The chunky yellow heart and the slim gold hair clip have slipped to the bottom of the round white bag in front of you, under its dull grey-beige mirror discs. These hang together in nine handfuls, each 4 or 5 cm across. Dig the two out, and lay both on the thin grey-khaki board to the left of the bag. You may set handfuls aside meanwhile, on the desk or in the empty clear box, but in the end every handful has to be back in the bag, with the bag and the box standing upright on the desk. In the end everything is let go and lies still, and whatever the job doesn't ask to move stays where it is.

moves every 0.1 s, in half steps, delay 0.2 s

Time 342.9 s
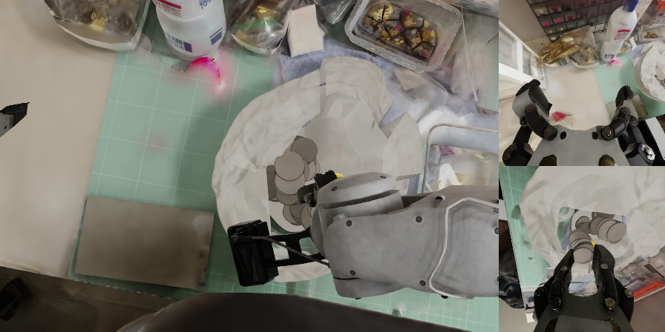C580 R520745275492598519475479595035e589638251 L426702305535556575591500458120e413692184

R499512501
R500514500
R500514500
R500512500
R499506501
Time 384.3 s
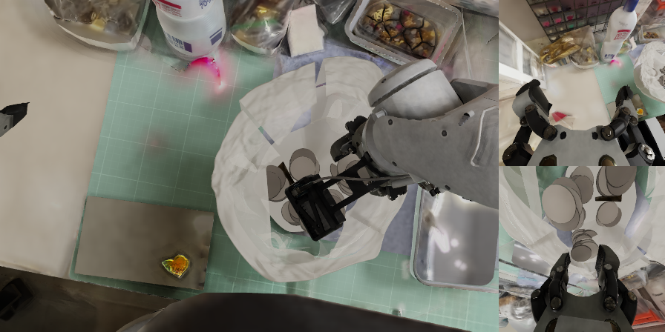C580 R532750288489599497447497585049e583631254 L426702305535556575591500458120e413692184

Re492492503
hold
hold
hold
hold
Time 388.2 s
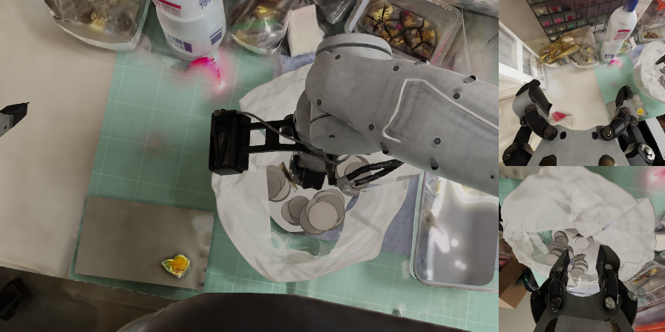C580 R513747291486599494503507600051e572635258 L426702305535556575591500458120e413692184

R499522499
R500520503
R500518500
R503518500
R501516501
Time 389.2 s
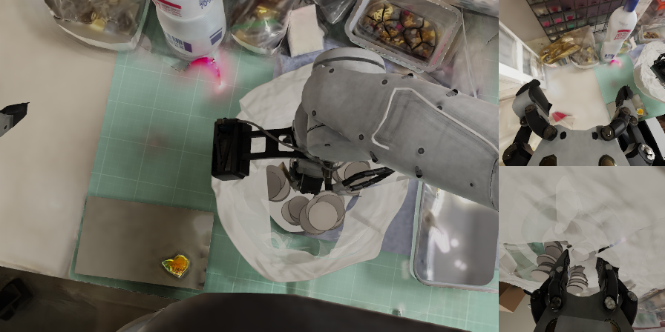C580 R514757291486599493503507600051e570643258 L426702305535556575591500458120e413692184

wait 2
R501500501500500500494
R501500501500498500494
R500500500500500500489
R500500500500500500489
R500498500500500500489
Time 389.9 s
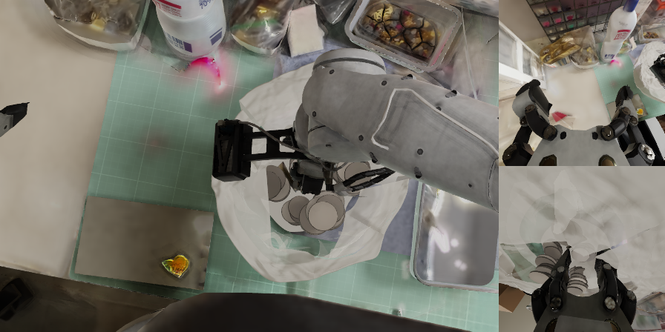C580 R514757291486599493503507600044e570644258 L426702305535556575591500458120e413692184

R500498500500500500489
R500500500500500500494
R500500500500500500494
R503488505506512503494
R505476510512522505504
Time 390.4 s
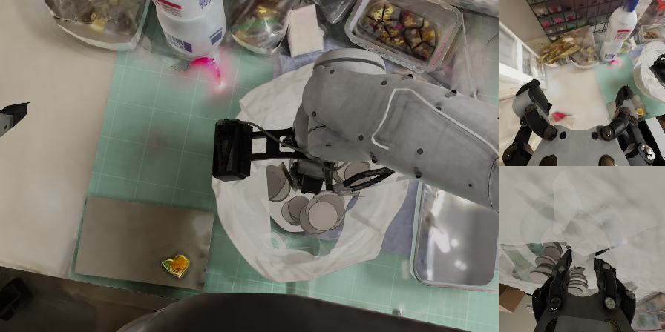C580 R514757291486599493503507600043e571643258 L426702305535556575591500458120e413692184

R508478512514528505500
R508486512512528505500
R504494504506516503500
R503498508507516504500
R503498511512522505500
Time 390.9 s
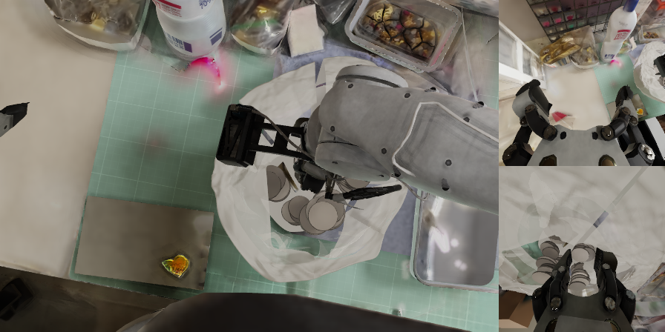C580 R516754293483598506524498597043e577641256 L426702305535556575591500458120e413692184

R505500507507518504500
R500506500503510503500e514516494
R499512501504508504500e511520494
R500510497500506503500
R498504496
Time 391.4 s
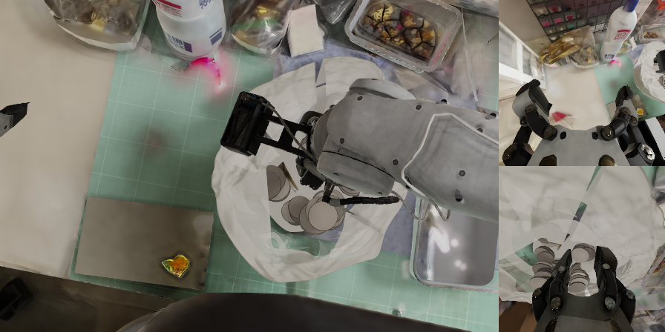C580 R517755296482597516536492593043e580643255 L426702305535556575591500458120e413692184

hold
hold
hold
R499500501500500500514
R499500501500500500508
R500460500
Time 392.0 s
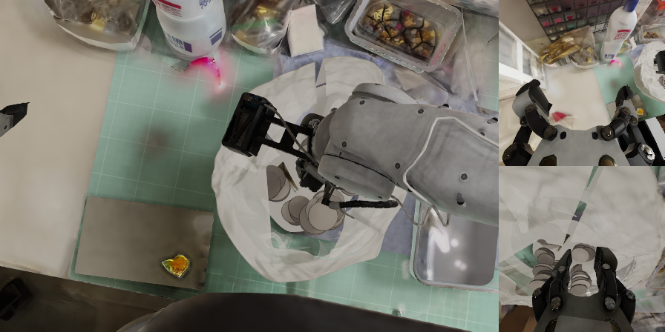C580 R517755295482597515537493593045e581642254 L426702305535556575591500458120e413692184

R500420500
R499420489502492507500
R503446470499486513500
R507464453495484514500e556488470
R509466454495484514500e555492469
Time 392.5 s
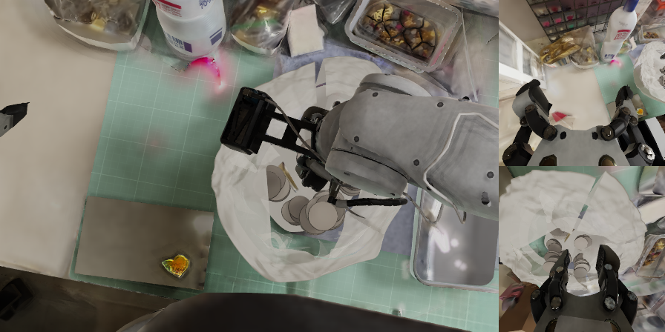C580 R516742291477596512533496594051e586637253 L426702305535556575591500458120e413692184

R504478474496492510500
R503490494
R499496501
hold
hold
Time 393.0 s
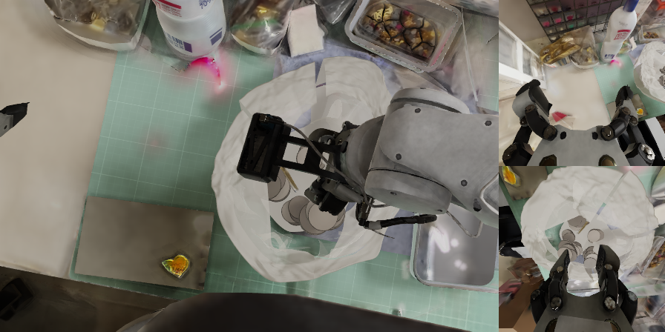C580 R517738286470595508526500596051e591636250 L426702305535556575591500458120e413692184

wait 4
R475512501502492491506
R448526501505486480506
R443528497503484481500
R452536497503484484500
R463542502503486484500
R466544496503488484500
R480530498504492490500e464528508
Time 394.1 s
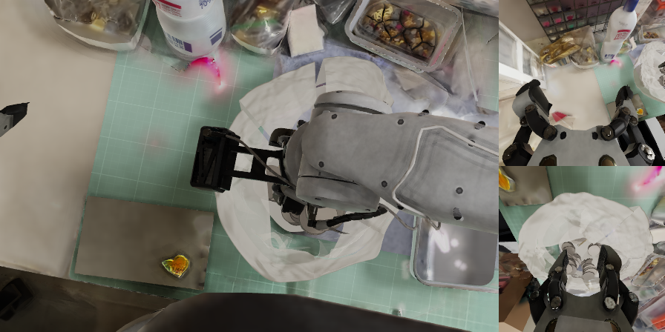C580 R506745286483598509514493599056e579638256 L426702305535556575591500458120e413692184

R493528496e486528501
R500528497
R500528497
R500522497
R500518497
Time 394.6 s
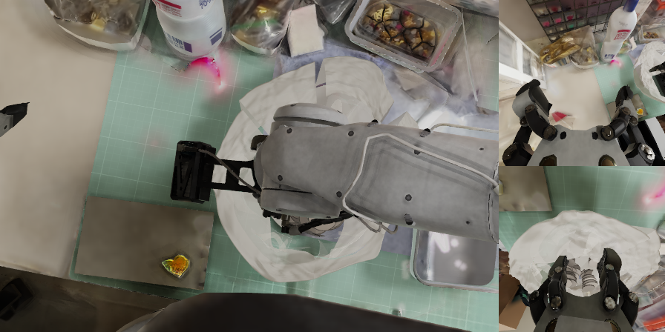C580 R503752287486598511510491599056e572643257 L426702305535556575591500458120e413692184

R500518497
R501520496
R503516497
R503514497
R501514499
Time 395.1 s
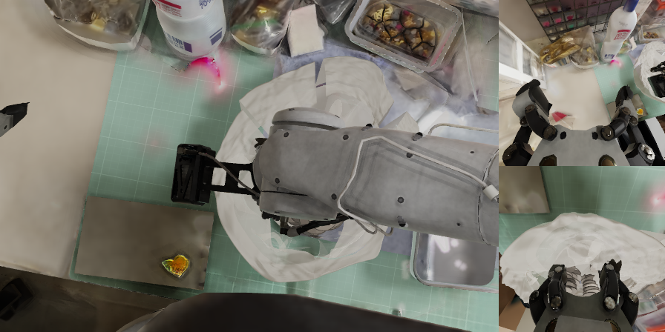C580 R503755286486599511510491599056e571646257 L426702305535556575591500458120e413692184

R500512497
R500506497
R500504494
R501504496
R501504496
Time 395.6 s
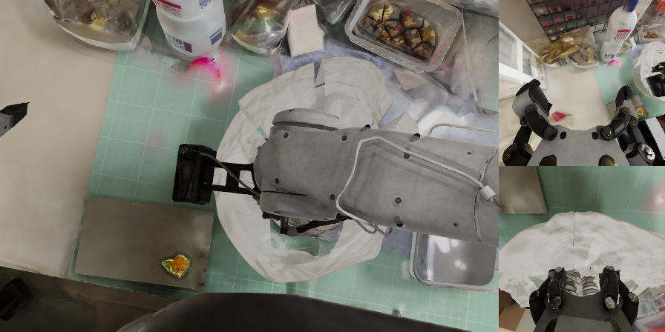C580 R503756287487599511510491599056e570647257 L426702305535556575591500458120e413692184

R501504496
R500504497
hold
hold
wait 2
R500500500500500500494
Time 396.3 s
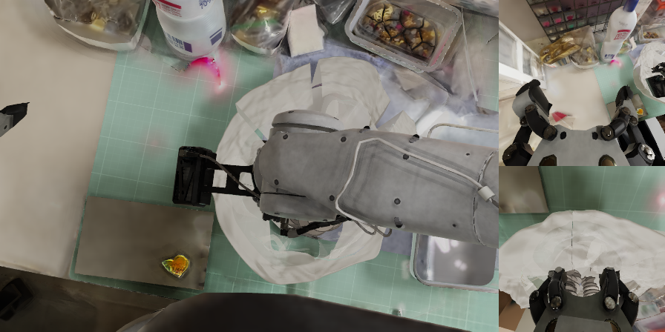C580 R503757286487599510510491599056e570647257 L426702305535556575591500458120e413692184

R500500500500500500494
R500500500500500500489
R500500500500500500489
R500500500500500500489
R500500500500500500494
R501474501500510500494
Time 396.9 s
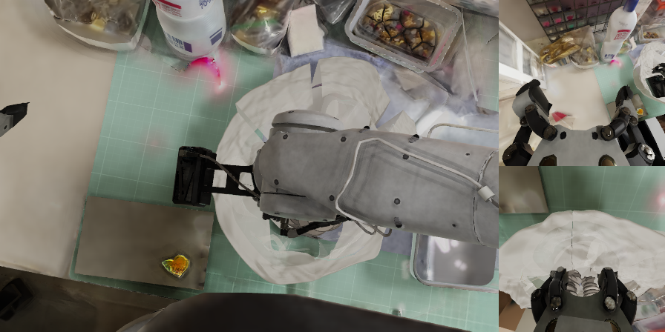C580 R503757286487599510510491599048e571646257 L426702305535556575591500458120e413692184

R506448503501518501494
R514450515506526505504
R525468523506532505500
R532484521504536504500
R532488524506536505500
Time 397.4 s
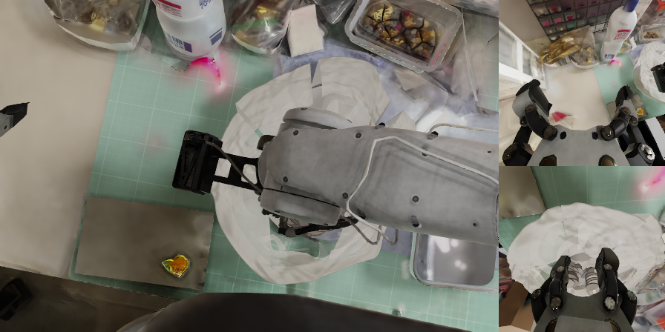C580 R506750288487598515528489595048e576644256 L426702305535556575591500458120e413692184

R532492521506534505500e537518482
R532494518503534505500e534520483
R529494515503534505500
R526494516504530504500
R518496510502520504500
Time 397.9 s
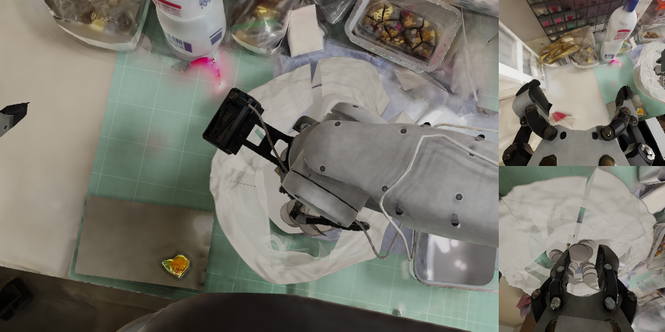C580 R515748294490596524559486580048e583647253 L426702305535556575591500458120e413692184

R513502506502514504500
R512506508503514503500
R509508505501512501500
R507506507501510501500
R507504507501508501500
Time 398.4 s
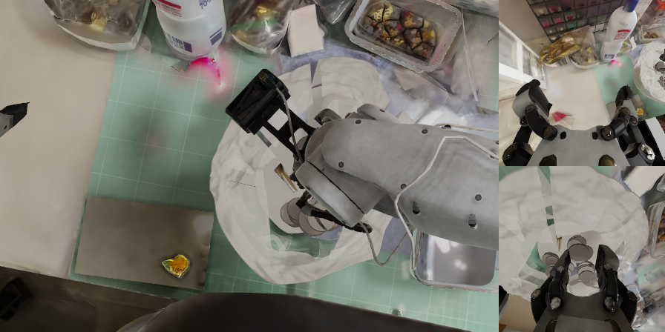C580 R518749296491596527568486572048e586648251 L426702305535556575591500458120e413692184

R507506504
R504510504499504501500
R504508504
hold
hold
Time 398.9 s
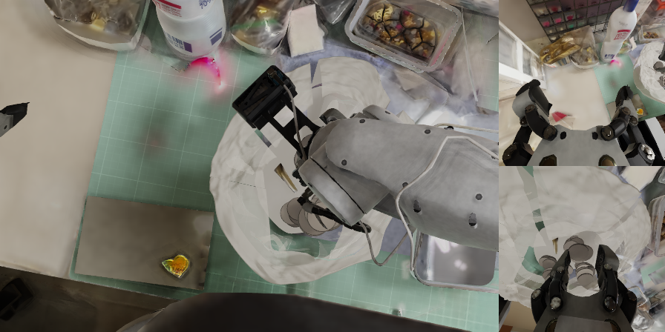C580 R520751297492596527571486569048e586650251 L426702305535556575591500458120e413692184

hold
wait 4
R500500500500500500514
R500500500500500500509
R500466500500500500505
R500434500
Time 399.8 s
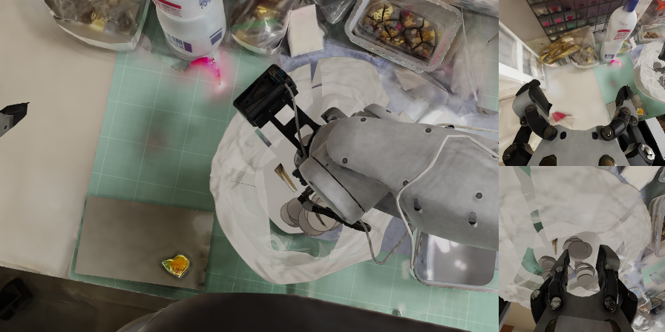C580 R520751297492596527571486569058e587649251 L426702305535556575591500458120e413692184

R489428482499510507500
R484444458494520513500
R481456440490524518500
R480456442490524518500e537516474
R485474463493512510500e522516482
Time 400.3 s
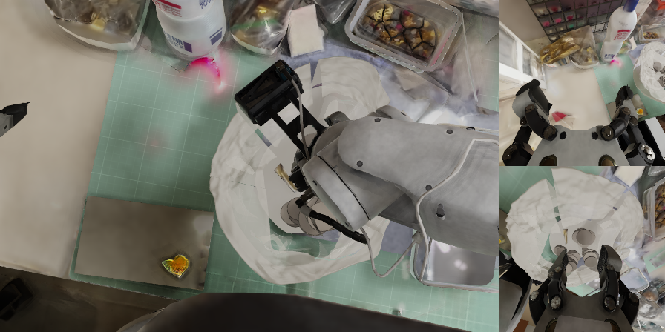C580 R518737290488596525580495560057e592646249 L426702305535556575591500458120e413692184

R492492485
hold
hold
hold
R482516502495500490460
R463532505489500482460
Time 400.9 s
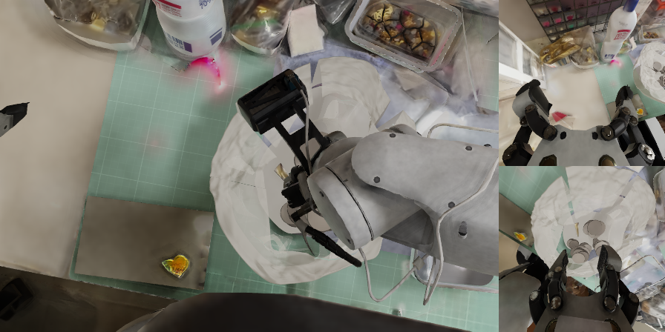C580 R516734286484596523583500556057e593648248 L426702305535556575591500458120e413692184

R458546505489498482472
R469554507491498484492
R487560502492500491500
R496556499
R503550497
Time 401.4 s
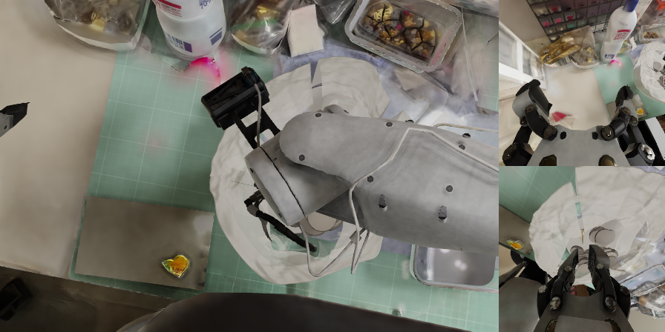C580 R508744287496599515583495556018e580651253 L426702305535556575591500458120e413692184

R500534497
R500528500e495524493
R500524500e495524493
R498522496
R499518499
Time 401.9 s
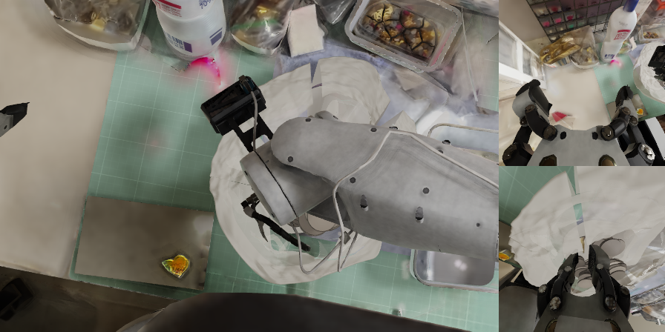C580 R509754287497599514583494556018e577657253 L426702305535556575591500458120e413692184

R499516501
R499510499
R499510499
R500512500
R500514500
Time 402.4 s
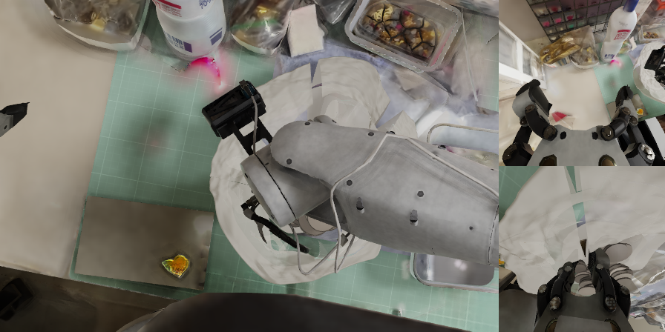C580 R509756287497599514583495556018e576659252 L426702305535556575591500458120e413692184

R500510500
R499504499
hold
hold
R500502500500498503494
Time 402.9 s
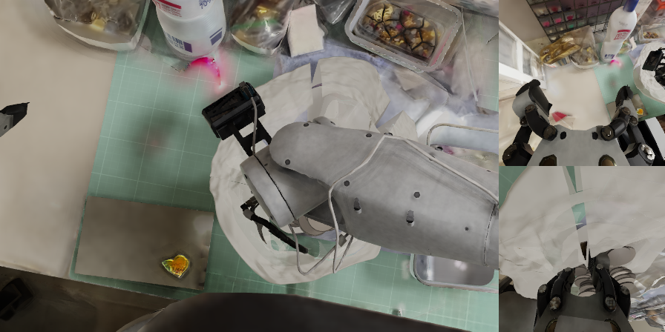C580 R509758287497599514583495556018e576660252 L426702305535556575591500458120e413692184

R500502500497498506494
R501502499497500503491
R499500501499500501493
R499500501500500500494
R499498501500500500495
R500498500500500500495
